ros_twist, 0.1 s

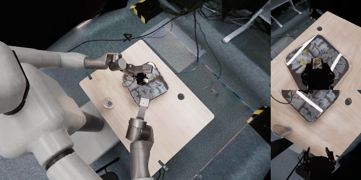R 261 -255 171, 12 8 -99, 56 -83 0, 69. L 480 -64 102, 42 -49 -77, -75 -66 0, 33. Camera 215 -285 1020, 18 23 -96, 78 -63 0

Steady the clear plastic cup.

right_twist: {linear: {x: 0.000, y: 0.000, z: 0.000}, angular: {x: 0.00, y: 0.00, z: 0.00}}
right_gripper: {position: 0.070}
left_twist: {linear: {x: 0.003, y: 0.001, z: -0.030}, angular: {x: 0.00, y: 0.00, z: 0.00}}
left_gripper: {position: 0.000}
